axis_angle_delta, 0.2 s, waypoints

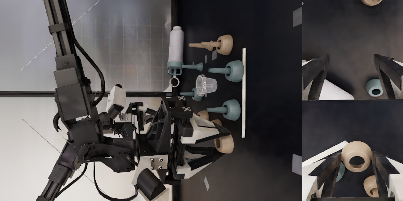R 14 83 36, 0 -3 -100, 49 87 -2, 37. L 226 86 79, 0 1 -100, -75 67 1, 53. Camera -311 7 198, 99 2 -14, -14 0 -99

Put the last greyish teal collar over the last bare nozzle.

right position: 0.5 -0.8 4.5; rotation: 0.91 -0.05 -0.41 1.8; gripper: 2.5
left position: 1.1 2.7 0.8; rotation: -0.08 -0.07 -0.99 6.5; gripper: 5.4
